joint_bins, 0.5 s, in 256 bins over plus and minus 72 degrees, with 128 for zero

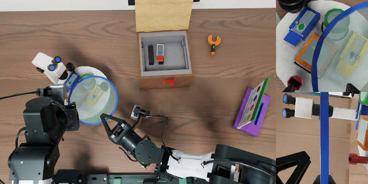R joints 73 96 31 65 24 83, 198 141 211, 67 74 0, 9 -8 -99, 4. L joints -2 41 46 -51 -1 -1, 228 251 239, 71 1 -70, 2 -100 1, 41. Camera 19 23 914, 35 2 -94, 0 -100 -2

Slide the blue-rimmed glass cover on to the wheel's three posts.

129 156 152 132 135 133 0 128 128 128 128 128 128 111
